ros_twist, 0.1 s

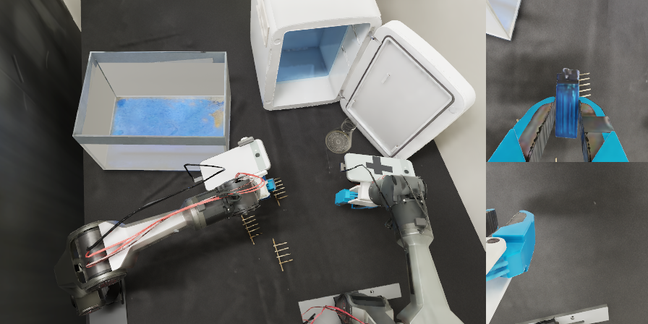R 265 -305 82, 23 -3 -97, -9 -100 1, 29. L 287 -72 105, 35 -14 -93, 29 -92 25, 24. Camera 20 -30 968, 36 1 -93, 7 -100 1

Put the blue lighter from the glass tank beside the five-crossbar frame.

right_twist: {linear: {x: 0.000, y: 0.000, z: 0.000}, angular: {x: 0.00, y: 0.00, z: 0.00}}
right_gripper: {position: 0.030}
left_twist: {linear: {x: 0.020, y: 0.008, z: -0.117}, angular: {x: 0.19, y: 0.09, z: 0.01}}
left_gripper: {position: 0.010}
